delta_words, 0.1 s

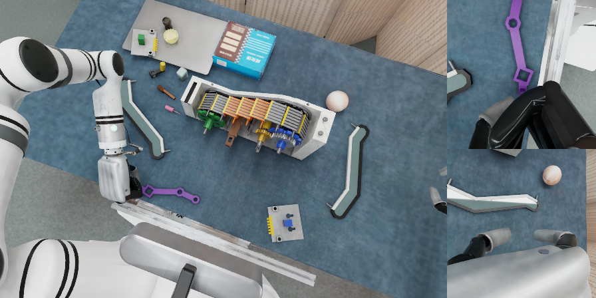R 450 533 66, -23 81 54, 30 -47 83, 28, tips 3 98 122, -8 124 146, -14 81 85, -30 80 74, -46 82 66. L -231 686 74, 8 100 -2, -22 0 -98, 20, tips 7 98 119, 27 117 143, 22 86 74, 40 82 70, 57 84 62. Camera 751, 1 97 25, 100 -1 0

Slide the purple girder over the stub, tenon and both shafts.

R right 0 open 5t500500499i500500500l500500500 L left 1 down 2 tipaway 0 close 1t500500499i500500500l500500500
